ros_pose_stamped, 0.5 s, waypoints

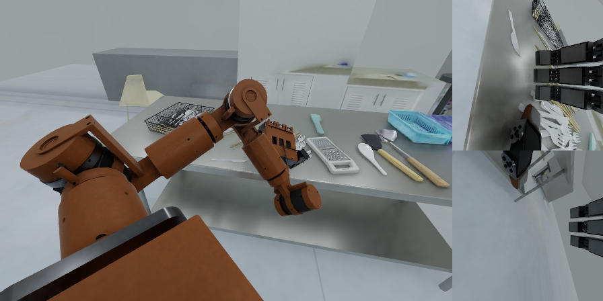R 501 -437 -225, 58 13 -80, -15 99 5, 114, tips -129 -30 147, -227 -163 111, -203 -195 108, -176 -221 95. L 620 453 14, -2 28 -96, -9 95 28, 25, tips -136 69 119, -124 96 121, -98 120 121, -74 144 110. Base. Head 53 35. Camera 57 44 513, 50 65 -57, 80 -60 0
right_pose: {position: {x: 0.5013, y: -0.4372, z: -0.2254}, orientation: {x: -0.061, y: 0.947, z: 0.048, w: 0.311}}
right_gripper: {position: 0.1140}
right_thumb: {thumb_x: -0.1292, thumb_y: -0.0297, thumb_z: 0.1473}
right_index: {index_x: -0.2270, index_y: -0.1627, index_z: 0.1108}
right_middle: {middle_x: -0.2035, middle_y: -0.1947, middle_z: 0.1083}
right_ring: {ring_x: -0.1763, ring_y: -0.2211, ring_z: 0.0953}
left_pose: {position: {x: 0.6205, y: 0.4532, z: 0.0136}, orientation: {x: 0.045, y: -0.989, z: -0.143, w: 0.005}}
left_gripper: {position: 0.0249}
left_thumb: {thumb_x: -0.1356, thumb_y: 0.0691, thumb_z: 0.1185}
left_index: {index_x: -0.1237, index_y: 0.0962, index_z: 0.1215}
left_middle: {middle_x: -0.0980, middle_y: 0.1205, middle_z: 0.1211}
left_ring: {ring_x: -0.0737, ring_y: 0.1439, ring_z: 0.1096}
base: {forward: 0.0000, left: 0.0000, turn_left: 0.000}
head: {pan: 0.924, tilt: 0.604}

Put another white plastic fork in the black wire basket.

right_pose: {position: {x: 0.5014, y: -0.4371, z: -0.2253}, orientation: {x: -0.062, y: 0.947, z: 0.048, w: 0.311}}
right_thumb: {thumb_x: -0.1290, thumb_y: -0.0299, thumb_z: 0.1473}
right_index: {index_x: -0.2266, index_y: -0.1625, index_z: 0.1112}
right_middle: {middle_x: -0.2030, middle_y: -0.1944, middle_z: 0.1088}
right_ring: {ring_x: -0.1762, ring_y: -0.2210, ring_z: 0.0953}
left_pose: {position: {x: 0.5905, y: 0.4534, z: 0.0137}, orientation: {x: 0.045, y: -0.988, z: -0.145, w: 0.005}}
left_gripper: {position: 0.0245}
left_thumb: {thumb_x: -0.1366, thumb_y: 0.0690, thumb_z: 0.1183}
left_index: {index_x: -0.1230, index_y: 0.0955, index_z: 0.1213}
left_middle: {middle_x: -0.0979, middle_y: 0.1203, middle_z: 0.1210}
left_ring: {ring_x: -0.0739, ring_y: 0.1441, ring_z: 0.1095}
base: {forward: 0.0002, left: 0.0002, turn_left: -0.001}
head: {pan: 0.922, tilt: 0.606}
